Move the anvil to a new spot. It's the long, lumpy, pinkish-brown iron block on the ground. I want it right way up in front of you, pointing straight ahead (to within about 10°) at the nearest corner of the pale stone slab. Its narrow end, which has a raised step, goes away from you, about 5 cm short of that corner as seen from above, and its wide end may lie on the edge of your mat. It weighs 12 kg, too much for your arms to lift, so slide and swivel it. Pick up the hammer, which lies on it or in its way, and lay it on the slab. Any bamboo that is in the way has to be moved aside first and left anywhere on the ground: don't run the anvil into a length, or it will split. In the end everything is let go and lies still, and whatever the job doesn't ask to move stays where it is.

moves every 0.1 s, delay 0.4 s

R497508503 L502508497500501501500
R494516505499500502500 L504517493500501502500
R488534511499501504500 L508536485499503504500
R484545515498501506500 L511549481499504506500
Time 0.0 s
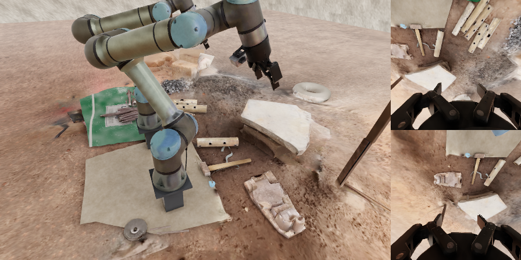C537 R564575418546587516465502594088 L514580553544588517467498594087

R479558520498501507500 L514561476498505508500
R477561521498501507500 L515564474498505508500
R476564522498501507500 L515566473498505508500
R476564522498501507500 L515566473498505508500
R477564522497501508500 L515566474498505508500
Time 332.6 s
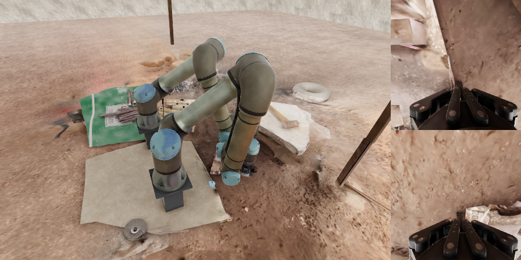C537 R570728447509595530404500528000 L574729462496598480596498472000

R497500500 L497500500500501501500
R495499501500501501500 L495500501
R493499501500502501500 L494499500499503501500
R491499501499503501500 L493499500499503501500
R491499501 L492499500499503501500
R491500501500502501500 L492499501500502501500
R491500501500502502500 L491499501500503501500
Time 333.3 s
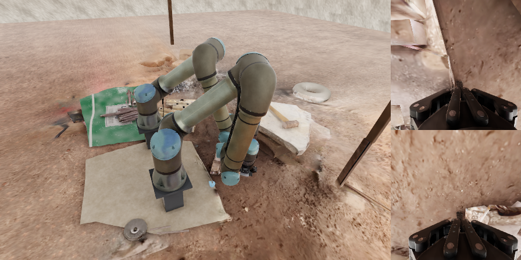C537 R569728447509595530404500529000 L573729462496598480596499471000

R491500501500503501500 L491500501500503501500
R500500500500500500500 L500500500500500500500
R500500500 L500500500500500500500
R505502500 L502500501
R509501499 L504500500
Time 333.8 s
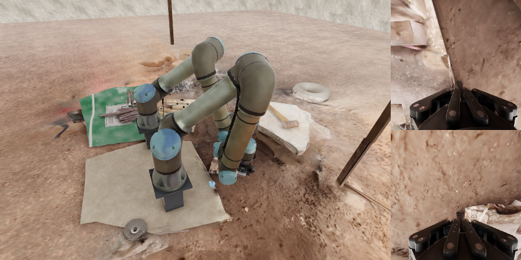C537 R567727447510595529405500532000 L572728462495598479594498467000

R510501499 L505500500
R507500499 L502501500
R504499499 L502500500
R504499499 L502501500
R503499499
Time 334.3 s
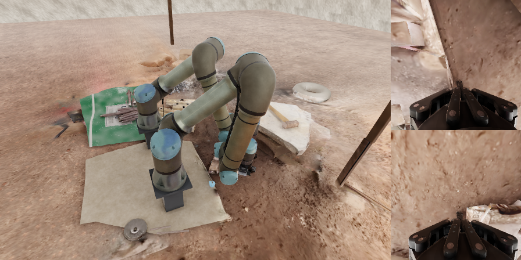C537 R568727447510595529405500532000 L573728462495598479594498467000

R502499499
hold
hold
hold
hold
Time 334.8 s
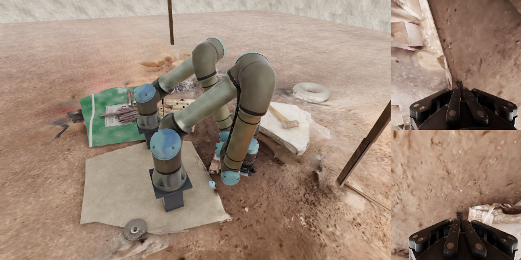C537 R570727447510595529405500532000 L573728462495598479594498467000

hold
R496502501 L498502500500499500500
R492504501500499501500 L496504500500498501500
R491504502 L495503501
R493502502 L495502501
R495501502 L495500501
R495501502 L496500500
R495501501500501500500 L496499500
R494501501 L494498500500501500500
R493501500500502501500 L493498500500502500500
R491501501500503502500 L491498500500503501500
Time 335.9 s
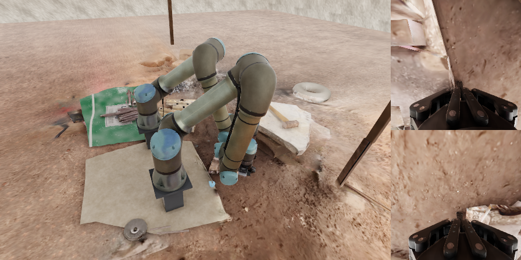C537 R567728447509595529405500531000 L572729462494598479595499468000

R490501501500503502500 L491499501500503501500
R490501501500503501500 L490499501
R490501501 L491500501500503501500
R490501501500502501500 L490500501
R500500500500500500500 L500500500500500500500
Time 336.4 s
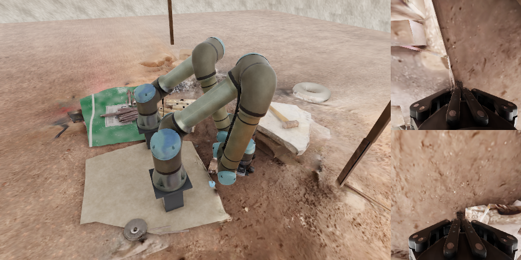C537 R566728447510595529406500534000 L571728462495598479594498466000

R500500500 L500500500
R508500499 L508502500
R507501500 L506500500
R504501500 L505501500
R502500500 L502501500
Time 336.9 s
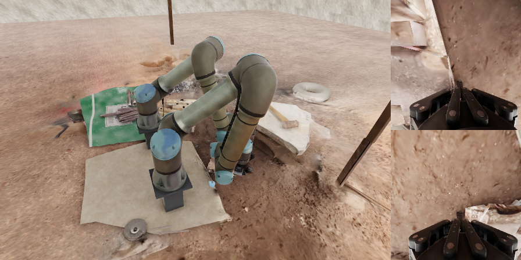C537 R564727447511595528407500537000 L569728462494598479593498464000

R503500499 L502500500
R502500499 L501500499
hold
hold
hold
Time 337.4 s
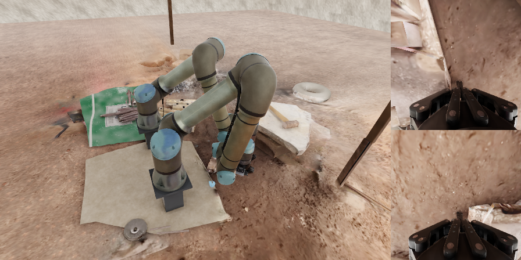C537 R566727447511595528407500536000 L572729462495598479594497465000

hold
R496502501 L496500499500501501500
R491504501500500501500 L491501499
R490504501 L491501499
R492502501 L494499500
R495501502 L497497501
R494501502 L496498501
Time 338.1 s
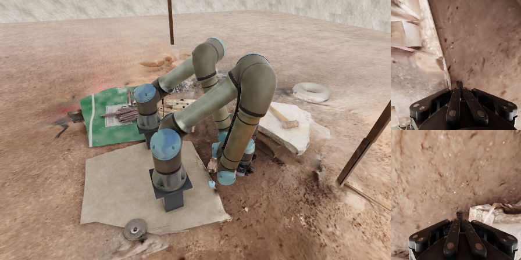C537 R566727447511595528407500536000 L571729462494598479594498465000

R494501502 L496498501500501500500
R494501501500502501500 L495498500
R492501501 L493497500500503501500
R490501501500503501500 L492498501500503501500
R488500501500502501500 L490498501500504500500
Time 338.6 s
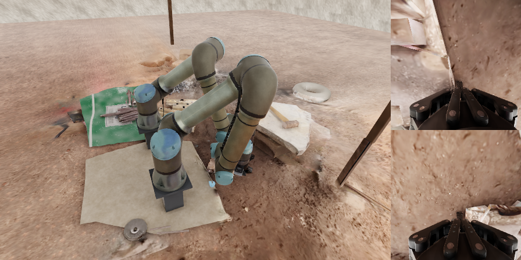C537 R563728447511595529407500536000 L569729462494598479593498464000

R488501501500503502500 L490498501500503500500
R488501502500503502500 L490498501500503500500
R489501502500503502500 L490499502500503501500
R488501502501503501500 L490499502500503501500
R487501502501503502500 L489499502500504501500
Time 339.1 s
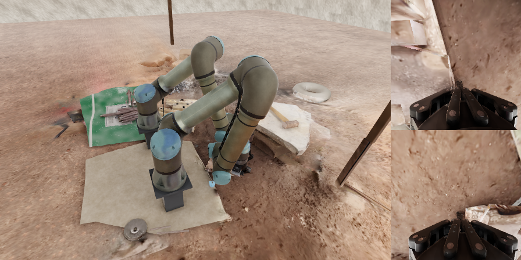C537 R561728447512595528408500540000 L567728462494598479592497460000

R488501502501503502500 L490499502500503501500
R488501502500502502500 L491500502
R491501502 L493501501
R492502502 L494501501
R493502502 L495501501
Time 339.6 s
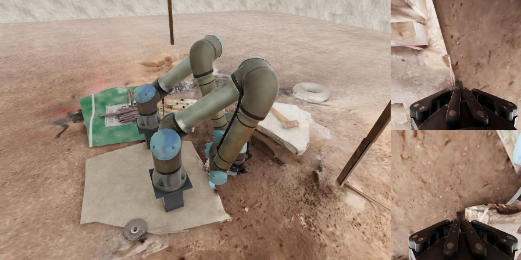C537 R559727448513595528410499544000 L565727462494598479590496456000

R493502502 L495501501
R493502502 L495501502
R493502502 L495502502
R493502502 L495502502
R493502502 L496502501
R493502502 L496502501
R493502502 L496502501
R493502502 L495502502
R493502502 L495502502
R493502502 L496502501
R496502500 L500502499
R499502499500499502500 L504502498
R501503499500498502500 L504506498500499500500
R502504500 L504509500
R501502501 L500508502
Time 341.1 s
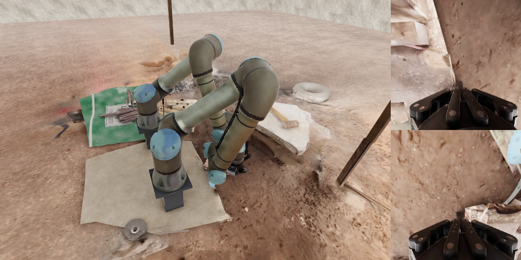C537 R558727448513595528411499546000 L564726462493598479589496455000

R498501501 L498504502
R496501502 L497500502
R495501501 L496499502
R494501501 L496498502
R493500501500501501500 L494498502
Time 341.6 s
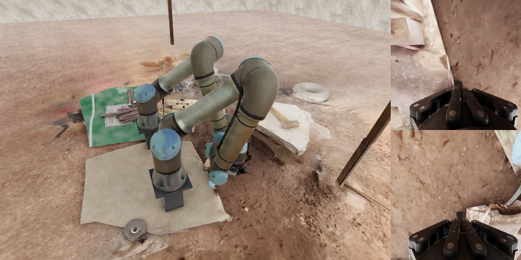C537 R558728448511595528410498544000 L565729462493598479590497456000

R500500500500500500500 L500500500
R500500500 L500500500
L506504499
L505501500
R500500500 L505501499
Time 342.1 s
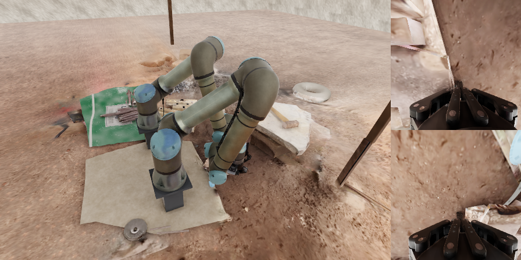C537 R557728448512595528411498545000 L564729462494598479590496456000

R501500499 L502500500
L502500499
R502500499
hold
hold
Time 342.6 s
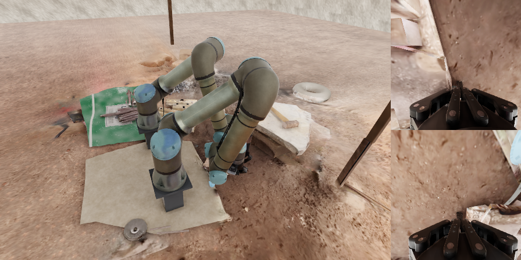C537 R558728448512595528410498544000 L566730462493598479590497456000

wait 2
R500500500 L497499500
R498501499501501501500 L495497500
R497501500 L494497500
R496501500 L497496500
R496501502 L498498501
R496500502 L498497501
R496501502 L498498501
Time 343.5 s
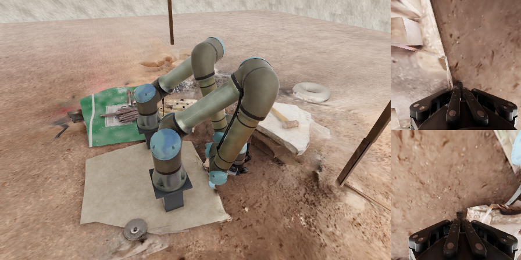C537 R558728448512595528411498545000 L565730462493598479590497456000

R495501501 L498498501
R495501501 L497499501500501499500
R494500501500501501500 L495498501500502500500
R492500501 L493498501500503500500
R490500502500503501500 L492498501
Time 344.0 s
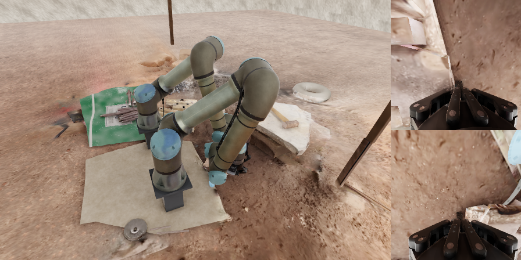C537 R557728448512595529411497545000 L564729462494598479590496456000

R489500502 L491498502500503500500
R489501502501503501500 L490498502500503500500
R488501502501503502500 L490498502500504500500
R500500500500500500500 L500500500500500500500
R500500500500500500500 L500500500
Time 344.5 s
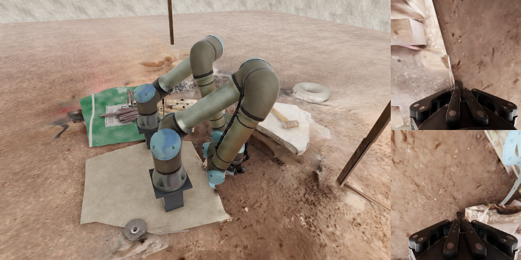C537 R555727448512595528412497547000 L563728462494598479588495453000

R508500498 L508505499
R504500499 L508502499
R504501499 L505501499
R502500499 L502500500
R502500499 L502500499
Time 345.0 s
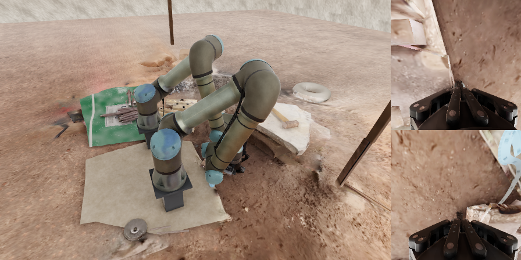C537 R555727448513595529413498549000 L562728462494597479587494451000

L502500500
hold
hold
hold
hold
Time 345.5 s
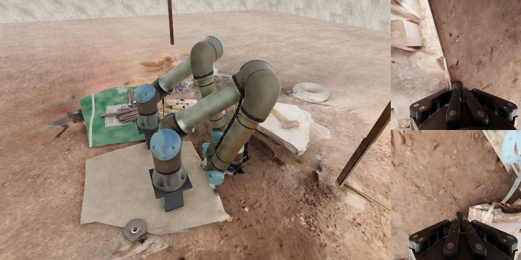C537 R556727448513595529413497549000 L564729462494597478587494452000

R496502500500500501500 L496501500501501501500
R492503501499500502500 L493501500501501502500
R491503501 L493501500
R493502501 L495499501
R495501501 L497498500
R495501502 L498497500
R495501502 L498498500
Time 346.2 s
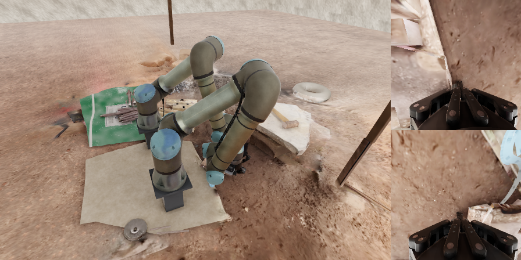C537 R555728448513595528413497549000 L563729462493598479587496451000

R496501501 L498498501
R495501501 L497498501
R493501501500501500500 L495498501500502500500
R491500501501502501500 L493498501
R490500502501502501500 L492498501500503501500
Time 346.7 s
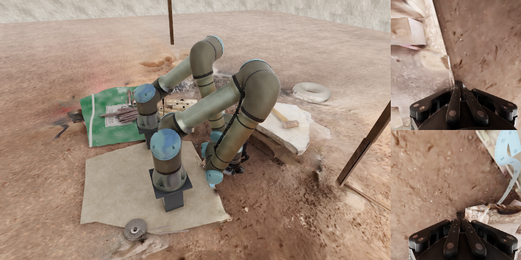C537 R554728449512595528413497549000 L561729462492598479587496451000

R490500502502503502500 L492498502500503501500
R489501502501503501500 L491497502500504501500
R488501503502503501500 L491498502500503500500
R488501503501503501500 L491498502500503500500
R500500500500500500500 L500500500500500500500
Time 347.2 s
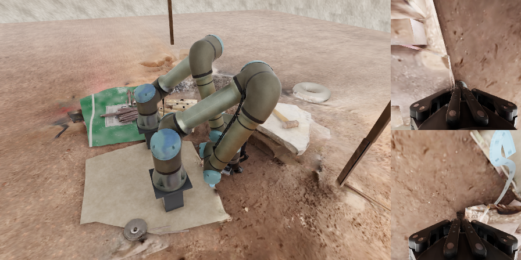C537 R552727449513595528414497551000 L560728462492598479586496449000

R500500500500500500500 L500500500
R509500498 L507503499
R504500499 L504500500
R503501499 L504500499
L500500500
